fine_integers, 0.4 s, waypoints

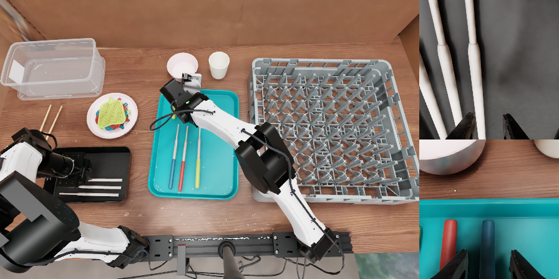R 493 85 43, 64 -6 -77, -9 -100 1, 30. L 223 425 52, 1 -15 -99, 100 -6 2, 23. Camera 70 35 793, 33 0 -94, -2 -100 -1
49299,8538,4273,29186,-1221,10532,3035,22331,42488,5184,22035,20721,-1483,2324

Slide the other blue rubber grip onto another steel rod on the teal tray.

49322,8665,4033,29072,-1372,10759,3104,21396,42093,3757,21638,21001,-2183,2324
